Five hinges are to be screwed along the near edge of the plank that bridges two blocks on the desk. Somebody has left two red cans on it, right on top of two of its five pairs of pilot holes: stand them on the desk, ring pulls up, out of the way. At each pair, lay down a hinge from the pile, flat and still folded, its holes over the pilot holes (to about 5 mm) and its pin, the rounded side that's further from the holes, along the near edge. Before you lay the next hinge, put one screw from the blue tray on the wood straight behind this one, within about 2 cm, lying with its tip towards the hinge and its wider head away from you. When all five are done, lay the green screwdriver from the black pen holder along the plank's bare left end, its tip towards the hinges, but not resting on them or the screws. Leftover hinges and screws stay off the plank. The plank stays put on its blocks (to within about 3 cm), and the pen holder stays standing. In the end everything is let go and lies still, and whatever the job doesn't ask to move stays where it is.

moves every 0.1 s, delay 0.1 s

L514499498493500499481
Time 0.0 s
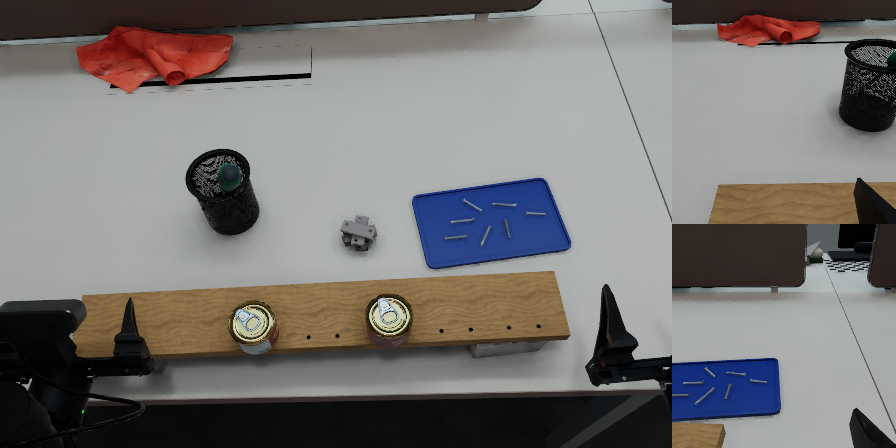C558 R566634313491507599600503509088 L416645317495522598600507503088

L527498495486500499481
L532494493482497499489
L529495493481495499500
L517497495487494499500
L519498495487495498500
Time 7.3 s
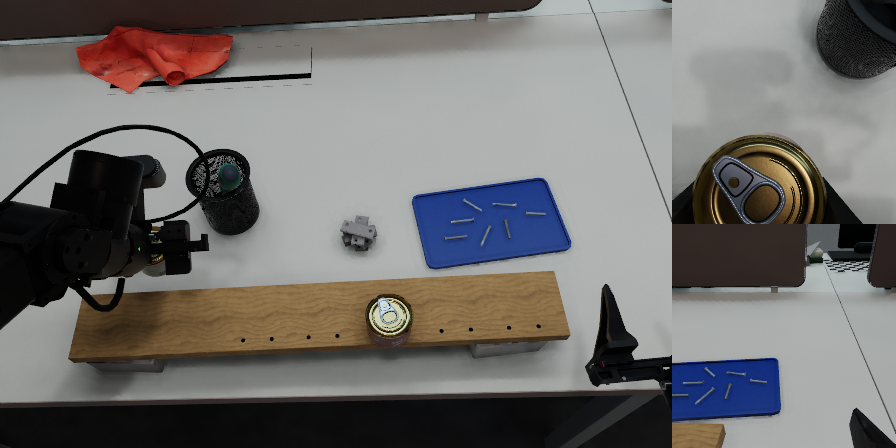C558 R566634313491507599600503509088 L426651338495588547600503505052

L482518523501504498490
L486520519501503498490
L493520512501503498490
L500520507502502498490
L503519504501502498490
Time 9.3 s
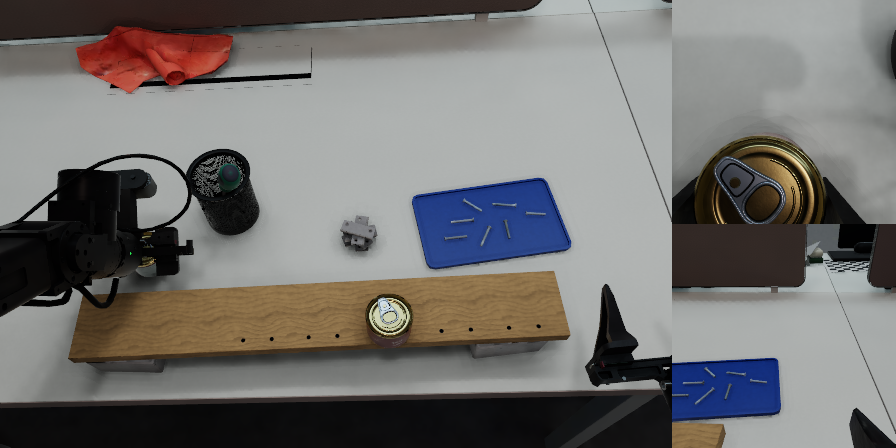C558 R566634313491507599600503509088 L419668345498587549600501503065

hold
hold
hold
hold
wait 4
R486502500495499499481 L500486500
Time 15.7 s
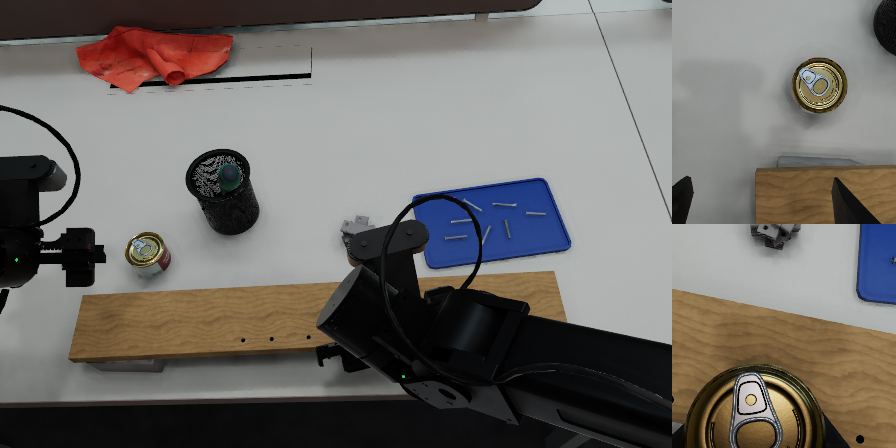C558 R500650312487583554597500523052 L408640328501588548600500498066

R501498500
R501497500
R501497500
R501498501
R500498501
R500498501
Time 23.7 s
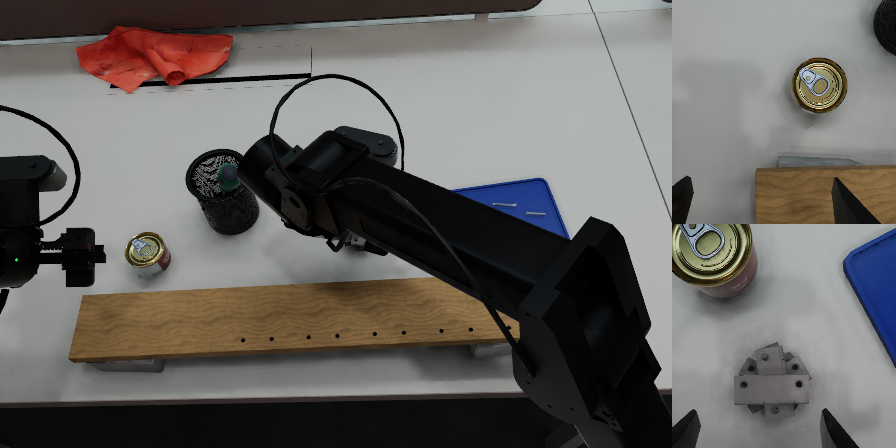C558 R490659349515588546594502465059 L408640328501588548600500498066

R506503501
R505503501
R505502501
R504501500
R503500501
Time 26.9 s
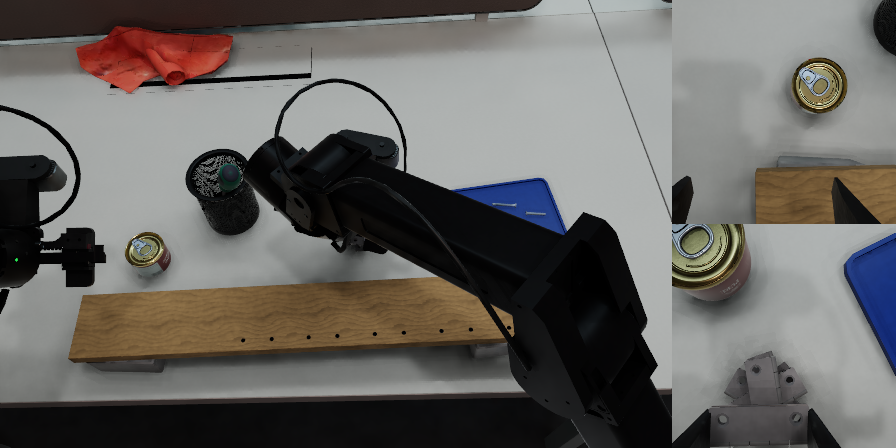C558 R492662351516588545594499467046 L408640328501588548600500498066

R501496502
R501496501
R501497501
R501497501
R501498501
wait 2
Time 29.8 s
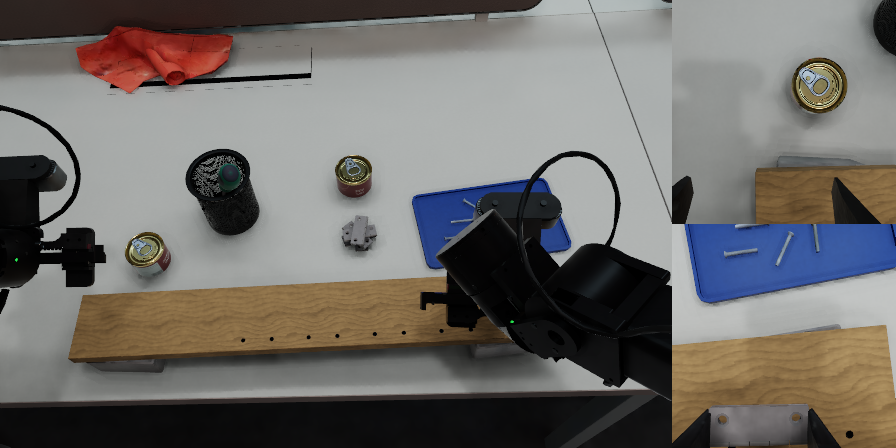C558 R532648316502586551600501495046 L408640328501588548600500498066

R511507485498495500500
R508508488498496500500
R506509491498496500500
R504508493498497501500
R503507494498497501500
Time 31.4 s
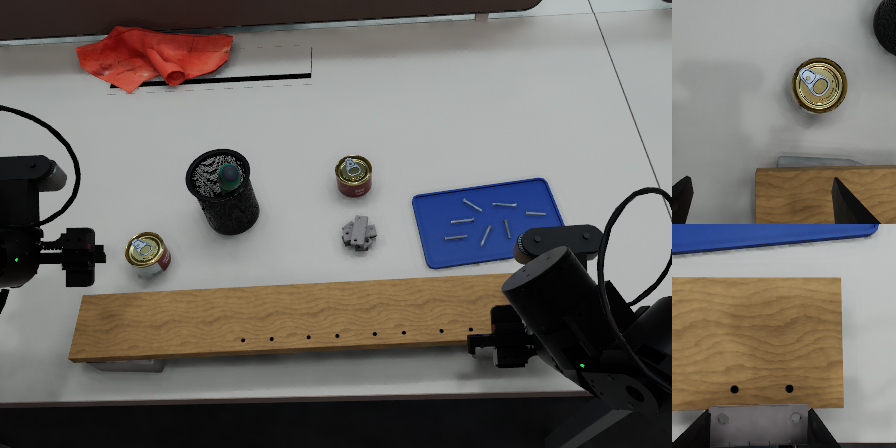C558 R540651309498587549600500503046 L408640328501588548600500498066

hold
hold
hold
R500508503
R500515506
R499517505
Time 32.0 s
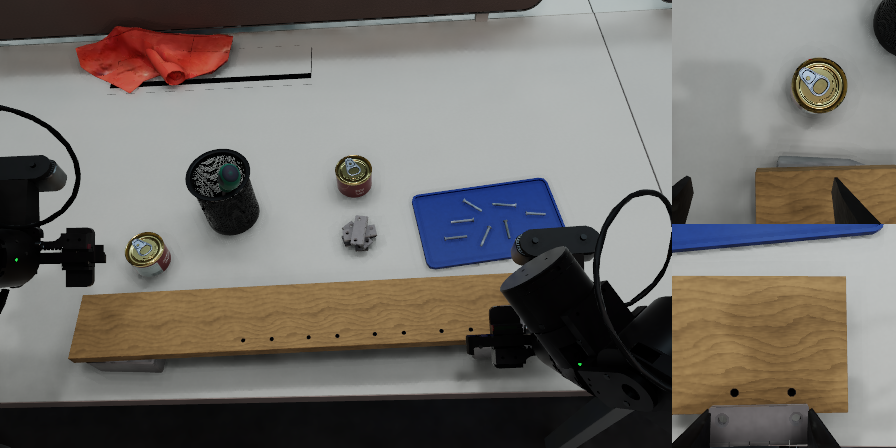C558 R540655310498587548600500503046 L408640328501588548600500498066

R499513503
R499507502
R499502501
R499500501501500500514
R500501500501500500513
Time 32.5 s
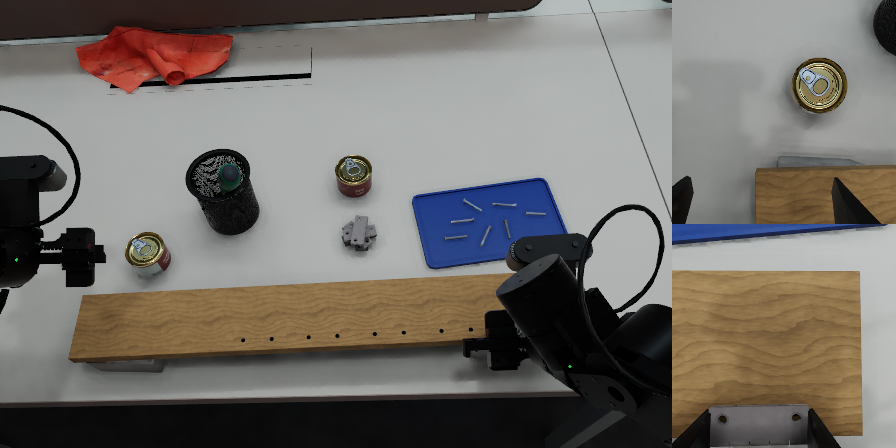C558 R540658310498587549600501503049 L408640328501588548600500498066

R500500500500500500509
hold
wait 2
R501488500
R501475499
R500480500
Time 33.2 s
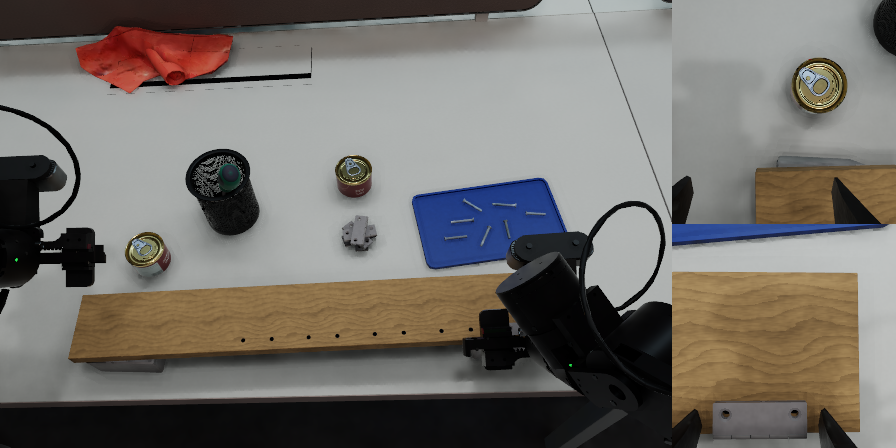C558 R540654311498587549600501503058 L408640328501588548600500498066

R501492499
R501500498
hold
hold
hold
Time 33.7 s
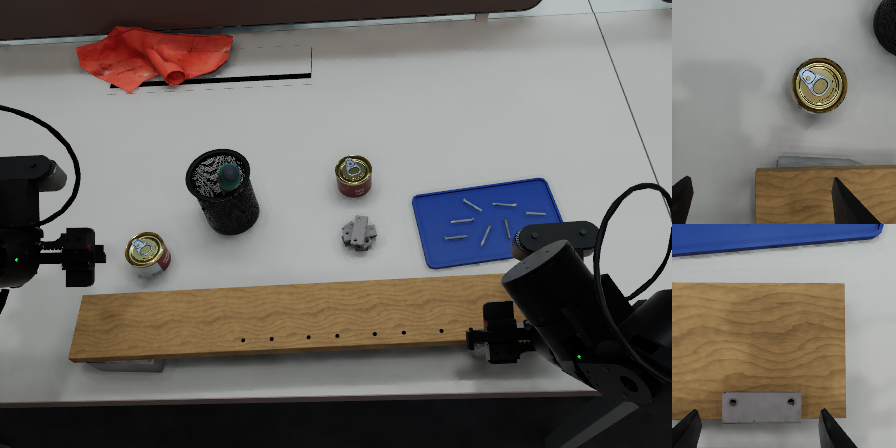C558 R540652310498587549600500503058 L408640328501588548600500498066

R501491509501500500495
R502482517501500500495
R503488528501499500493
R505500533500498499493
R504505529499498499493
R502505532501498500493
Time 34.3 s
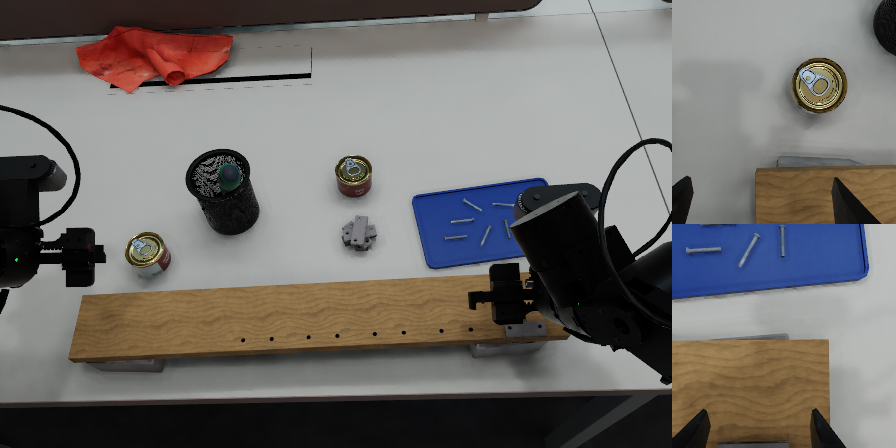C558 R542649322499588548600499503047 L408640328501588548600500498066

R502508535501498501493
R503511538501498501493
R501506526502498501493
R501507526502499501493
R501509529501499500493
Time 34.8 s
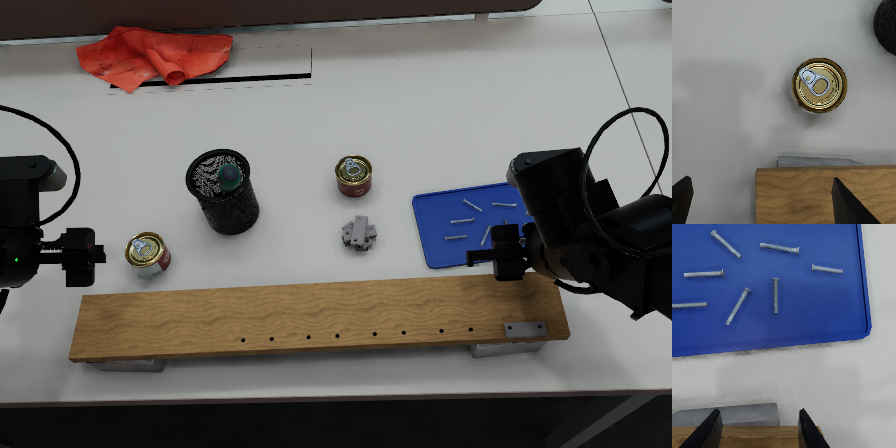C558 R543654335498588548600500504035 L408640328501588548600500498066

R502511531501499500493
R502509525502498501493
R501509519502499501493
R500509514501499501493
R499509511501499501493
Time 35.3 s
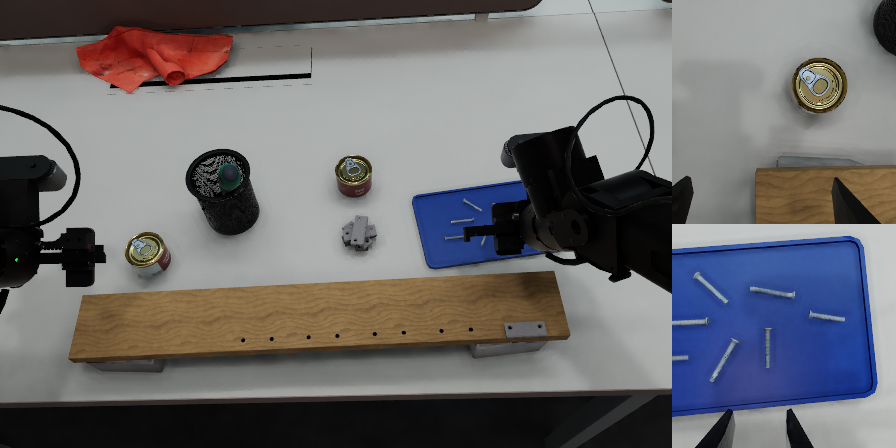C558 R544660345498588548600500505023 L408640328501588548600500498066

R500507509501499500493
R500505508
R500505508
R501505508
R500505507
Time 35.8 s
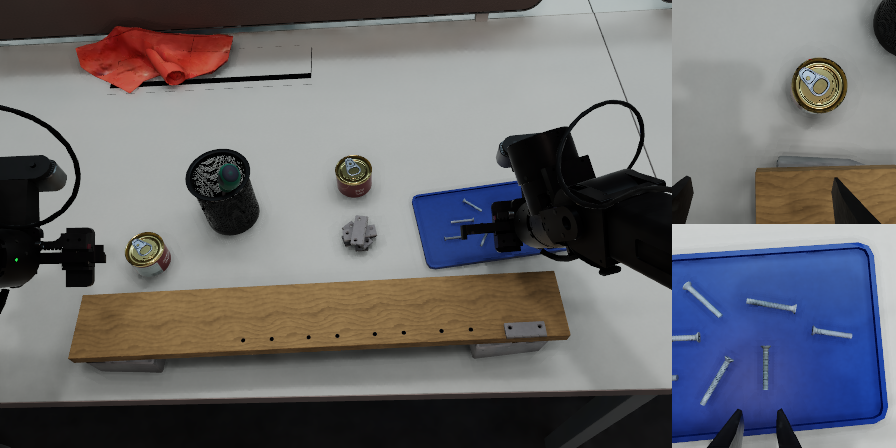C558 R544663348498588548600499505017 L408640328501588548600500498066

R500503506
R499501504
R499499503
R499499503
R499499503
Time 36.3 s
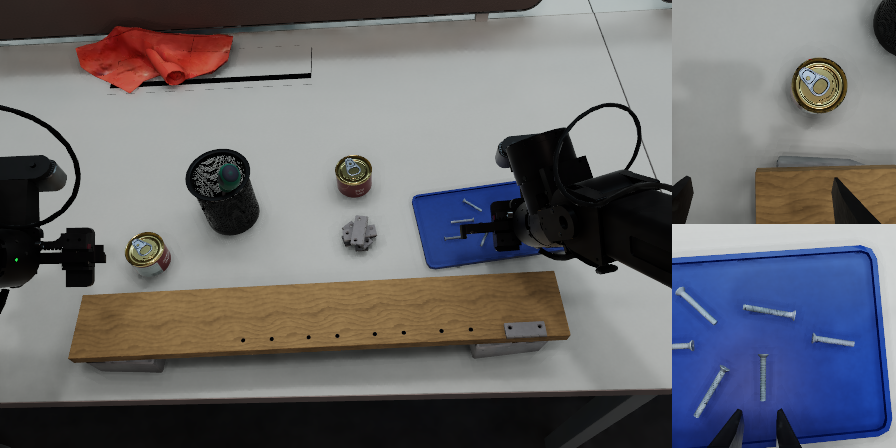C558 R544664348498588548600499505017 L408640328501588548600500498066

R499499503
hold
hold
hold
hold
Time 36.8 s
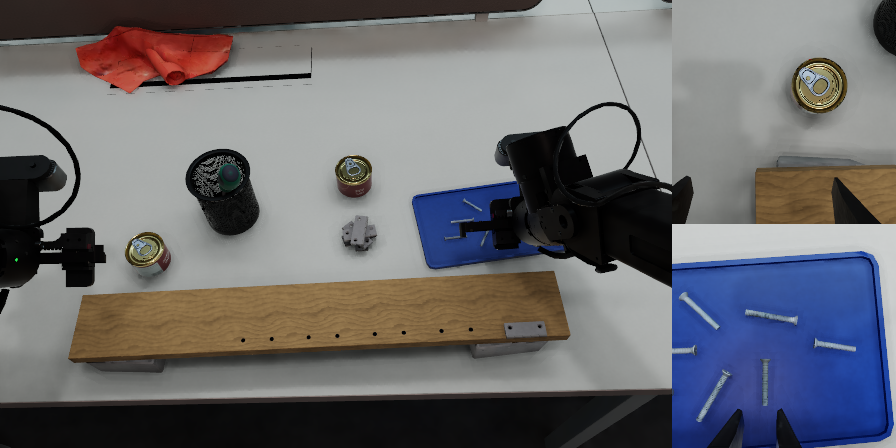C558 R544664349498587549600500505017 L408640328501588548600500498066

R501509507500501500500
R501517512500502500500
R501515510
R500512505
R500512503
R500511501
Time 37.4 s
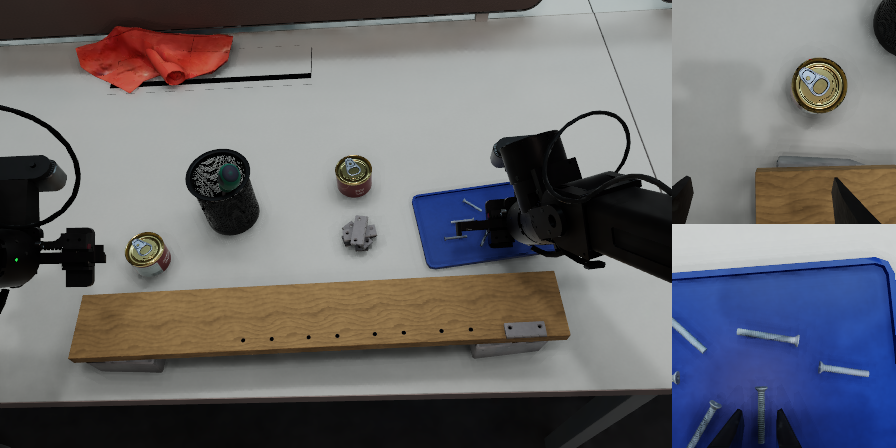C558 R544671353498587549600500504017 L408640328501588548600500498066

R501507499500501500495
R501502499500501500495
R501502498500501500494
R501502498500501500495
R501502498500501500495
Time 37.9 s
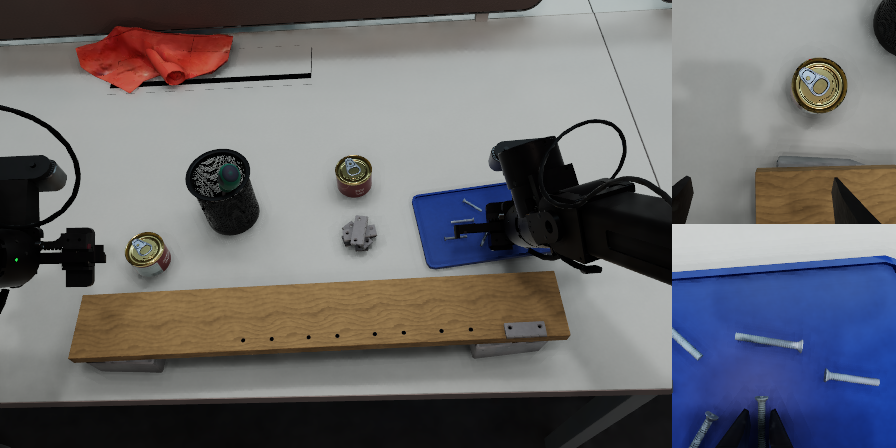C558 R544672353498587550600500504008 L408640328501588548600500498066

R502502497499500500495
R502502497
R502502497
R501502497
R501502497
R501489498499500499506
R501477498
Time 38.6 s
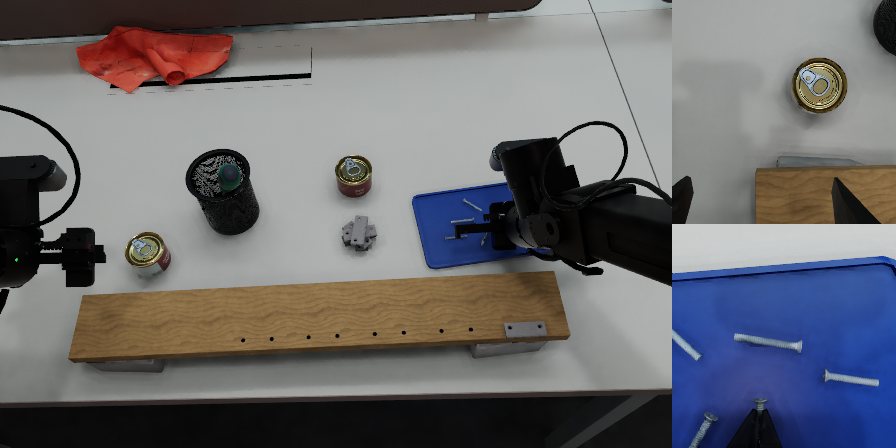C558 R544672352498587549600500504003 L408640328501588548600500498066

R500478501
R498485506
R498494504
R498494505
R498494506
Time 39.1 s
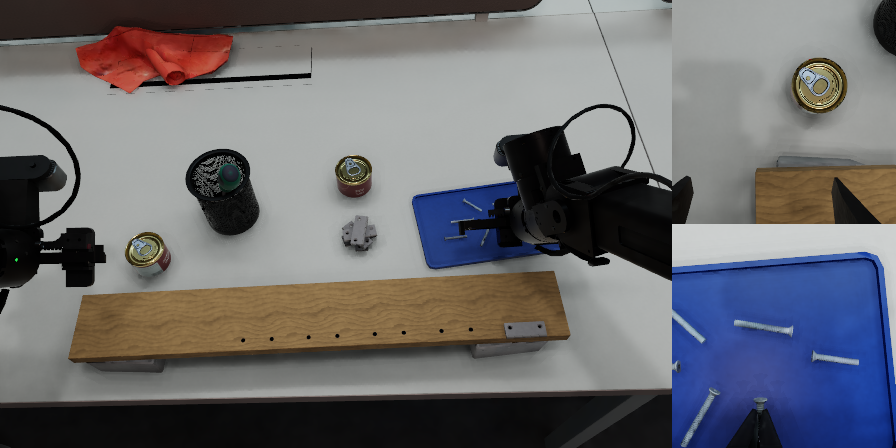C558 R545668351499588547600499504003 L408640328501588548600500498066

R498494506
R498495505
R498496504
R499497503
R499498502
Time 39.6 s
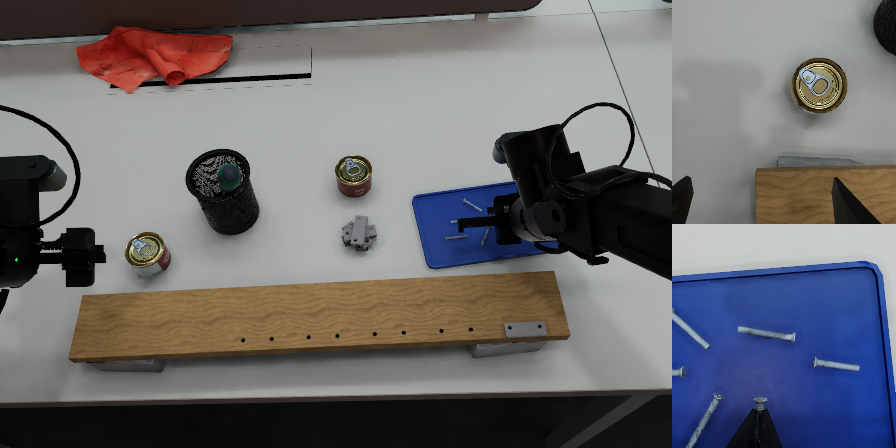C558 R544667352498587549600499504003 L408640328501588548600500498066

hold
hold
hold
R500488498
R500475496
R498467486
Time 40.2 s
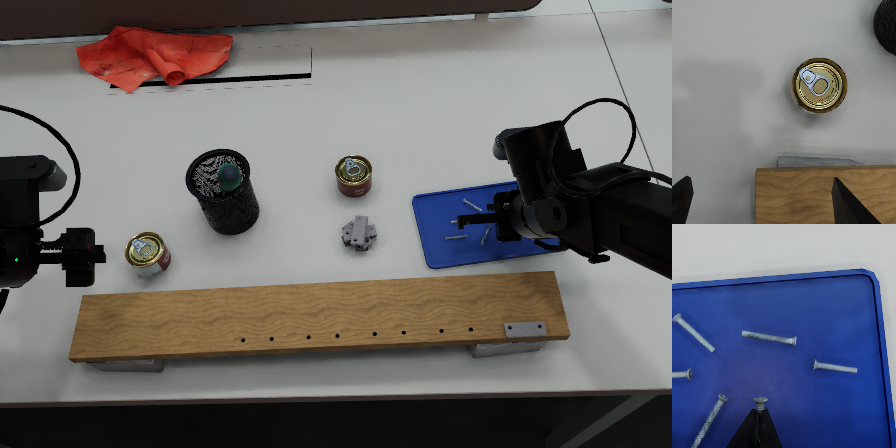C558 R544662353498586550600500504003 L408640328501588548600500498066

R497468475
R496480465497500500500
R497490461
R497497460497501500500
R496501460497501500500
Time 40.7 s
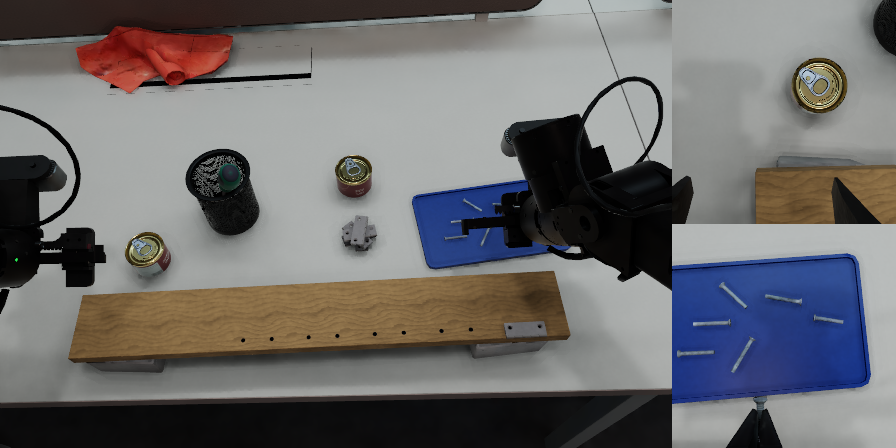C558 R542650339497586551600500505003 L408640328501588548600500498066

R496503464
R498505468
R499505474
R500506479
R500508483
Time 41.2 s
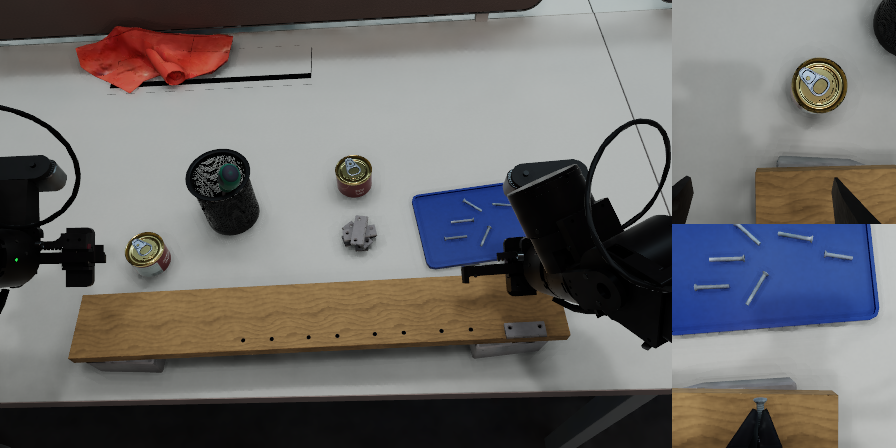C558 R540650326497586550600501505003 L408640328501588548600500498066

R500508486
R500507488
R501507490
R501507490
R501507490
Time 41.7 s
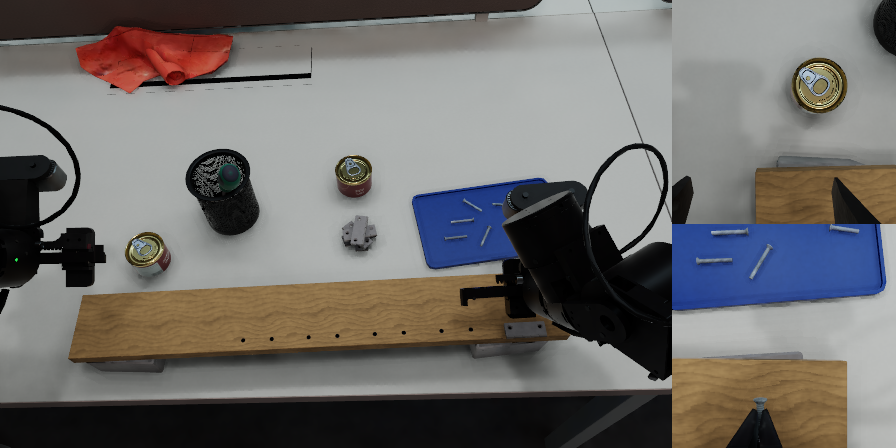C558 R539652321497586550600501505003 L408640328501588548600500498066

R501506490
R502506493
R502505496
R502504497
R502504497
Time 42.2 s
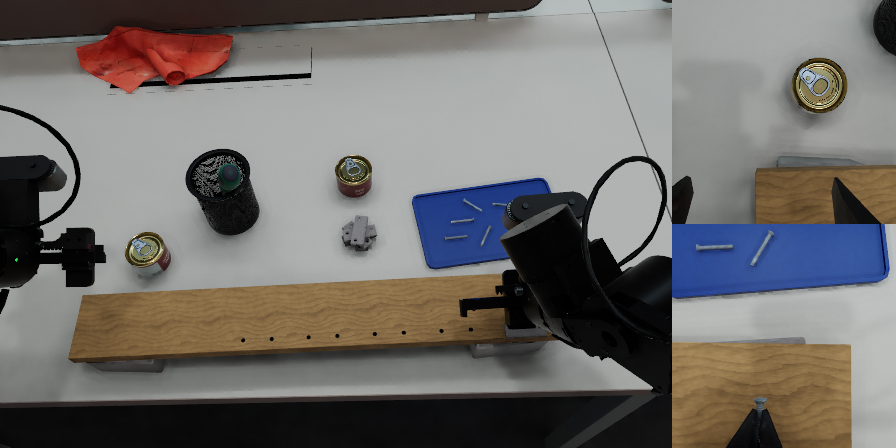C558 R539652319497586550600501505003 L408640328501588548600500498066

R502504497
R503504498
R502503498
R501502499
R501502499
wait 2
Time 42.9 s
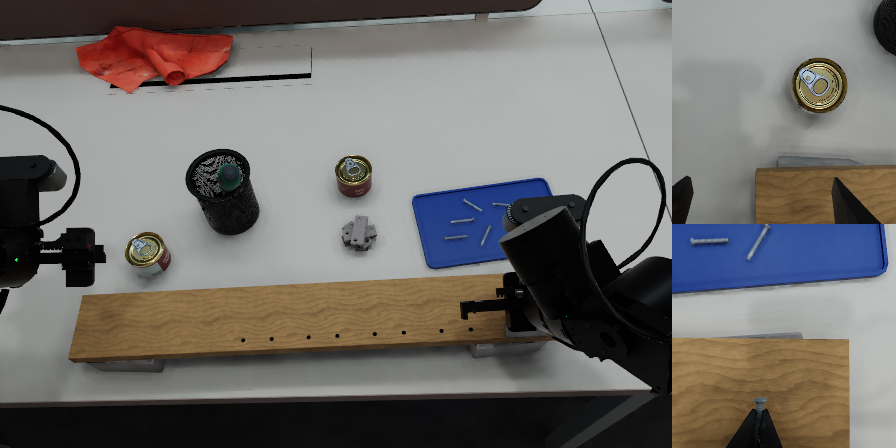C558 R540653319498587549600500504003 L408640328501588548600500498066

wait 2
R500506500
R500512501500501500500
R499512502
R499508503
R499503503
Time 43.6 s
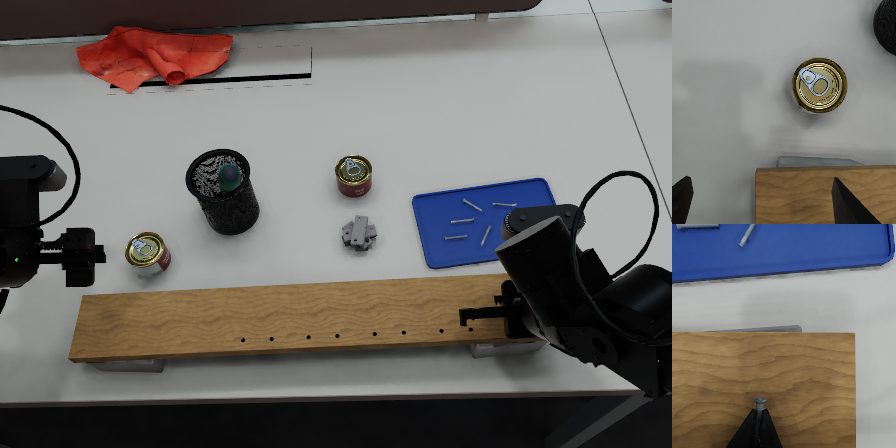C558 R540657318499588548600499504003 L408640328501588548600500498066

R499501502
R499499502501500500518
R499499502501500500518
R499499501501500501512
R498499501
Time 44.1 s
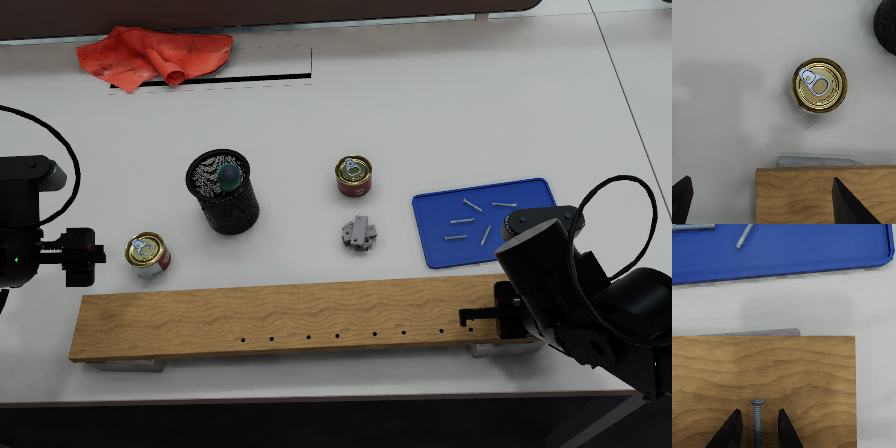C558 R540658319499587549600499503019 L408640328501588548600500498066

R498499500
R498499500
hold
R499487500
R499475500
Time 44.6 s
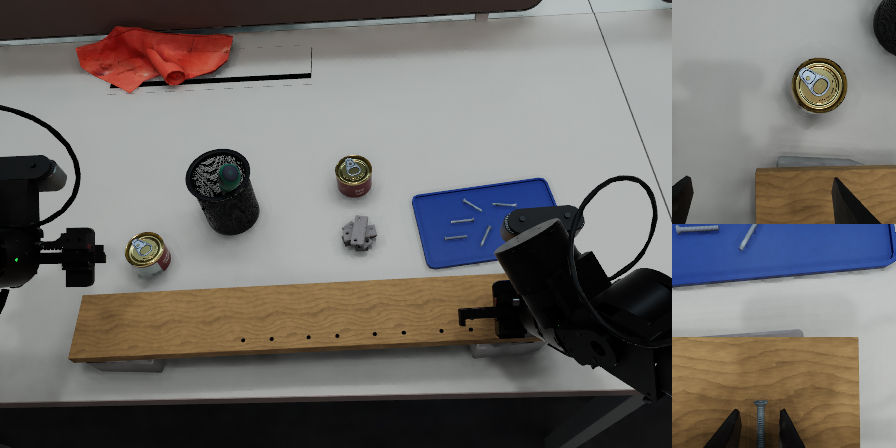C558 R540657319498587549600500503020 L408640328501588548600500498066

R500479500
R501493498
R502502497
R501501498
hold
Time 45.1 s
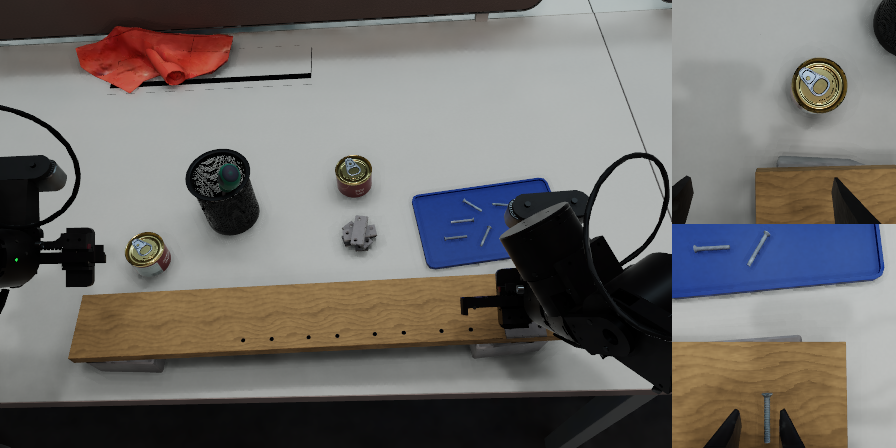C558 R539651319498587550600501503020 L408640328501588548600500498066

R493496505499492499538
R484490511500485499538
R477491517500480499525
R474496518500478499507
R473500519501477499500
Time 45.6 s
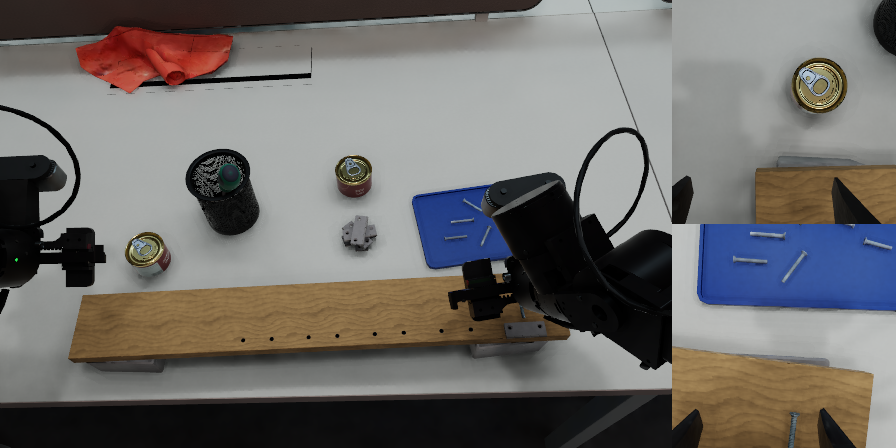C558 R532649324489588547597500523057 L408640328501588548600500498066

R472501520501477500500
R472501521501477500500
R472501520501477500500
R472501519502477500500
R473501519502477500500
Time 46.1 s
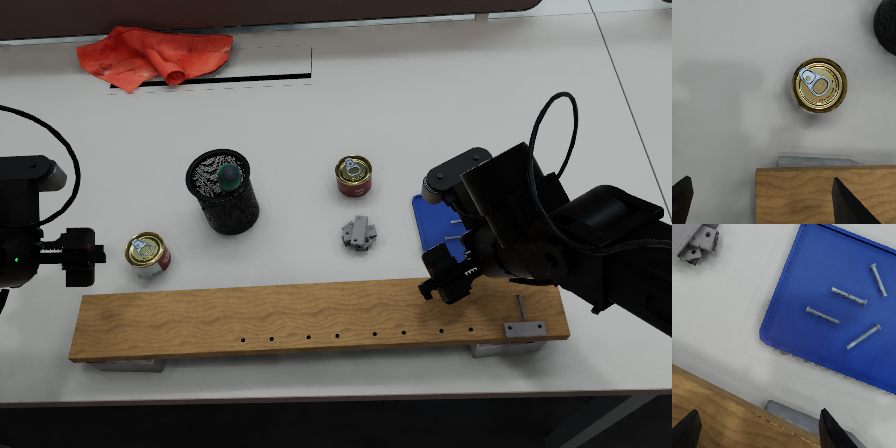C558 R520651332474588540584500554058 L408640328501588548600500498066

R473501520501477501500
R472501520501477501500
R473502517501477500500
R473503515500477500500
R474504515500477500500
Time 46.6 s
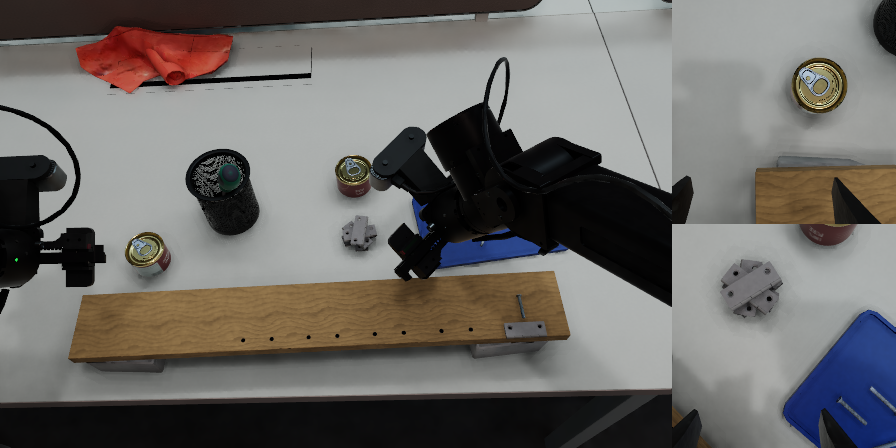C558 R508652342461587530562500579058 L408640328501588548600500498066

R474505516500477500500
R484503508500485500500
R486504506500486500500
R486505507500486500500
R484506508500486501500
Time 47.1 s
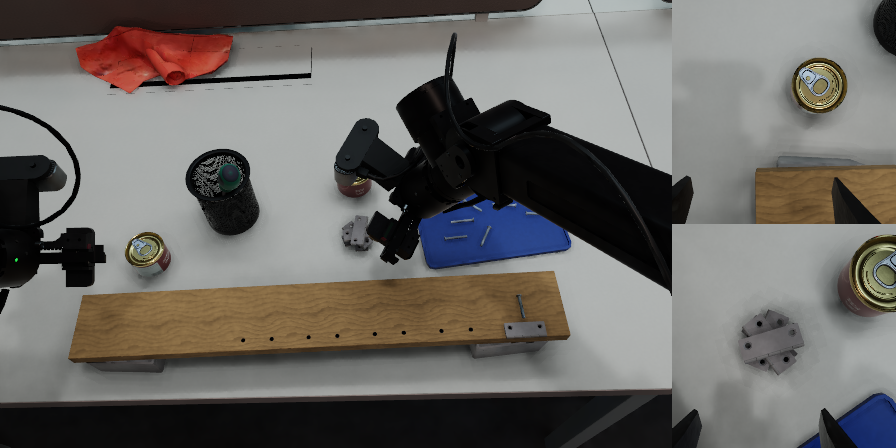C558 R499655348456587520540500591058 L408640328501588548600500498066

R491504503499490501500
R493504501499491501500
R494505501500492501500
R494507501500492501500
R495506501499492501500
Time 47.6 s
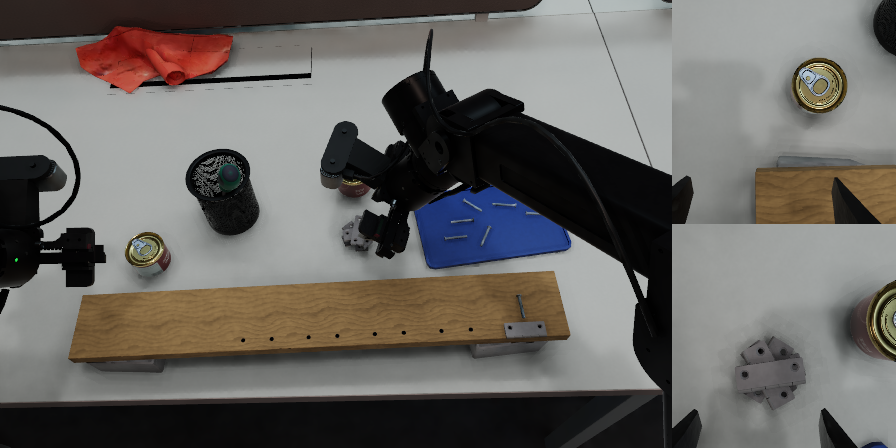C558 R496658350454588514529500596058 L408640328501588548600500498066

R495505501499493501500
R496505501499493501500
R495505500500493501500
R496502500500495501500
R498500499499497501500
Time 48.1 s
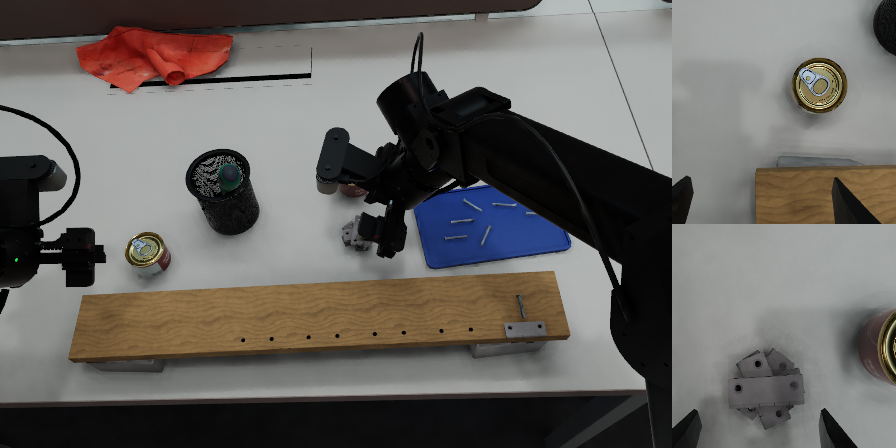C558 R494661351453588510521500598058 L408640328501588548600500498066

R498499498
R498499498
R498499498
R499499498
hold
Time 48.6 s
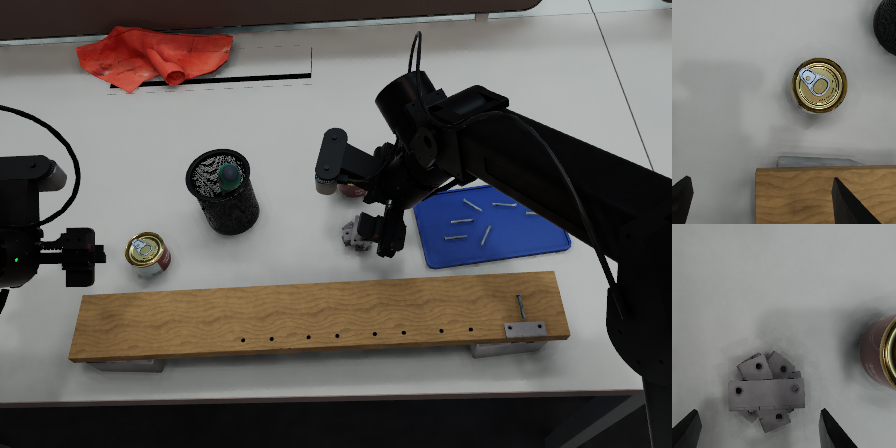C558 R494661350452587509520501598058 L408640328501588548600500498066

hold
hold
hold
R497509502500498500500
R495518505500497500500
R496516504
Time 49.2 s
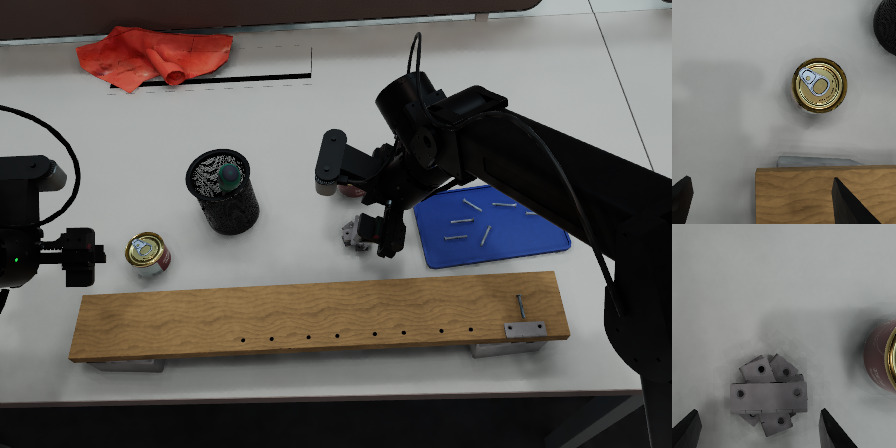C558 R493664351452587507517502598058 L408640328501588548600500498066

R498513503
R498511503
R499510501
R500505500501500500495
R499501501501500501495
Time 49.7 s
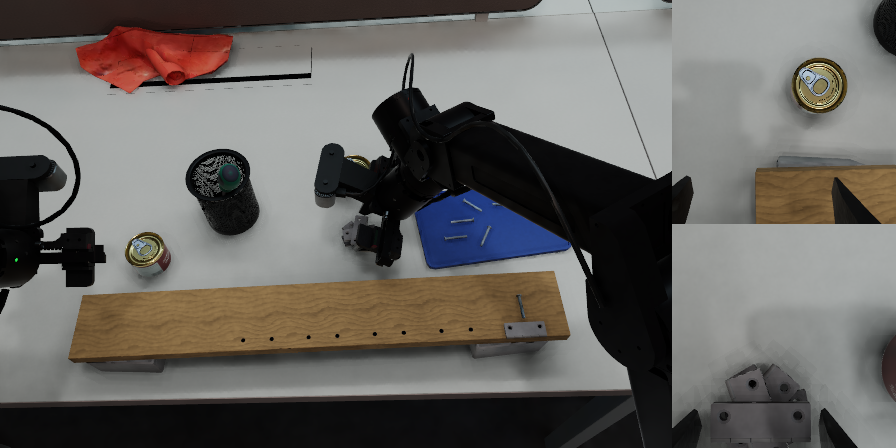C558 R493669351452587507517502599057 L408640328501588548600500498066

R500500501501500501493
R500499501501500501493
R500499501501500500493
R499498501501500500493
R499498501501500500493
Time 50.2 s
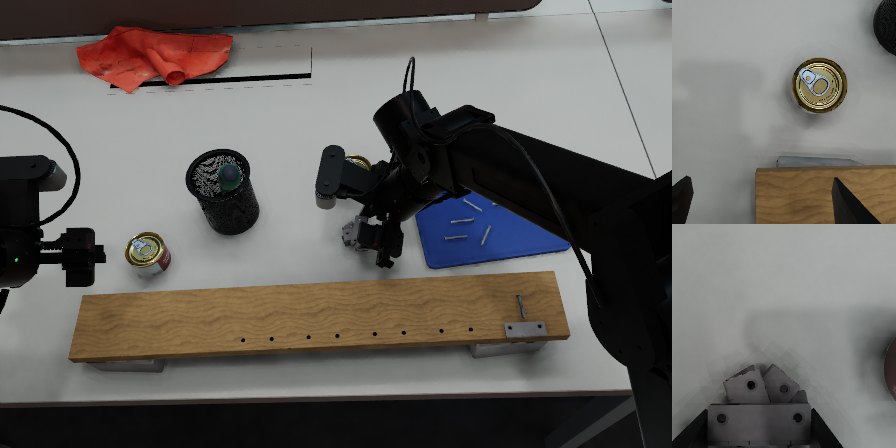C558 R493669351451587507517501599046 L408640328501588548600500498066

R500498501501500500494
R500498501501500500495
R500499500500500500495
R500487500500500500506
R500475500
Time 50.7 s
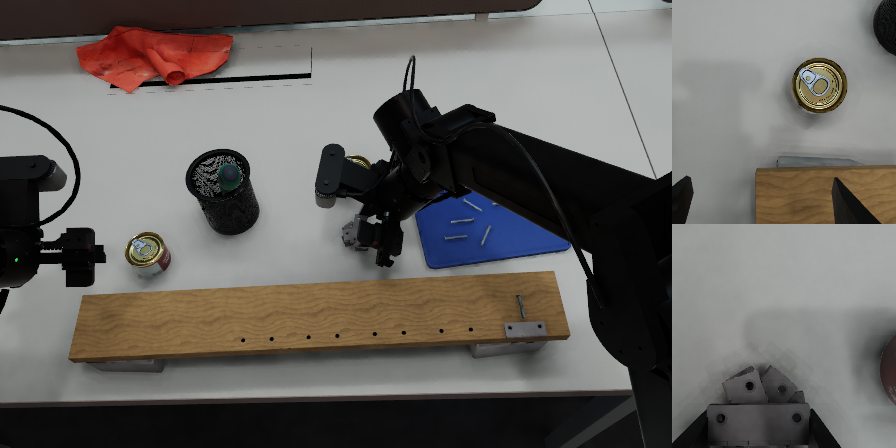C558 R493668351451587507516501599046 L408640328501588548600500498066

R500479499
R501491498
R501502497
R501503498
R501503498
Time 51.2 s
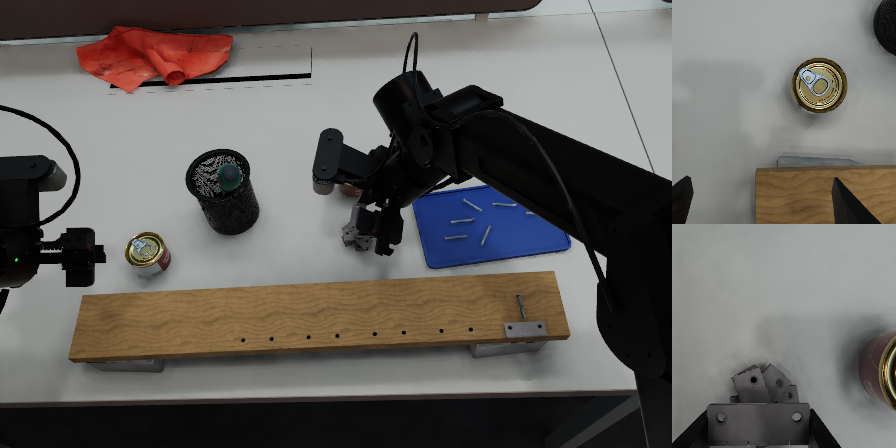C558 R492662352451587508516500599046 L408640328501588548600500498066

R501502499
R501502499
R500502499
hold
hold
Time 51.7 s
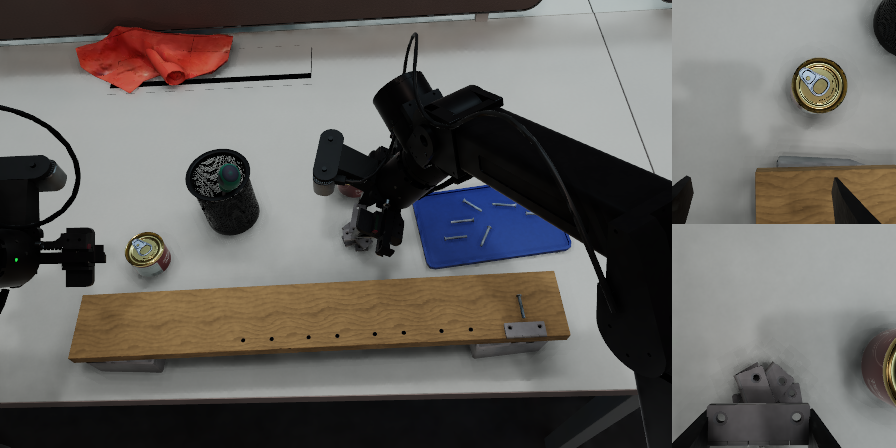C558 R493662351451587507516501599046 L408640328501588548600500498066

R502490498500508500500
R503478496500515500500
R507472490500521500500
R509473487501523501500
R513483482500523501500
R515488481501523501500
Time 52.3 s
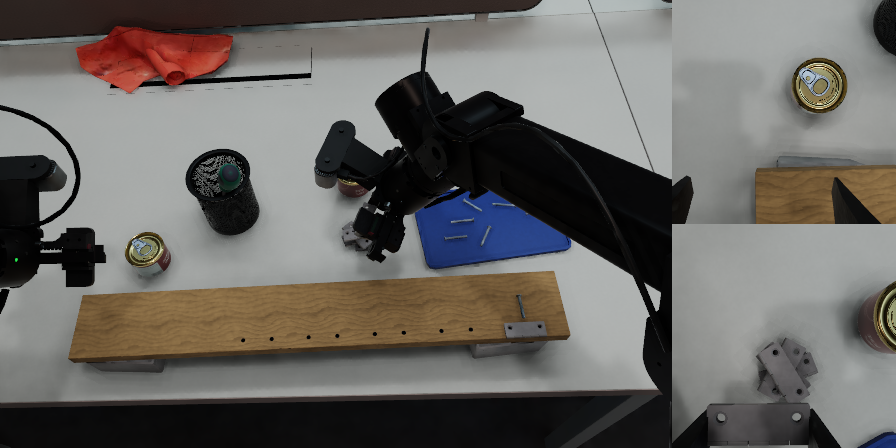C558 R496654345456588519542502591046 L408640328501588548600500498066

R516492480501524501500
R515494480502524501500
R515496480502524501500
R516497480502524501500
R517497480502524501500
